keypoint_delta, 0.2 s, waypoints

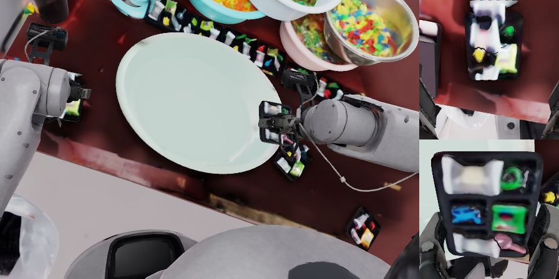R 421 694 266, -1 96 29, 100 2 -2, 93. L -103 753 317, 2 91 41, 100 -1 -4, 121. Camera 858, 31 91 28, 95 -33 0

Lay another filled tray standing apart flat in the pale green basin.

R472496523526501511494497498 L503509505501502496501503496
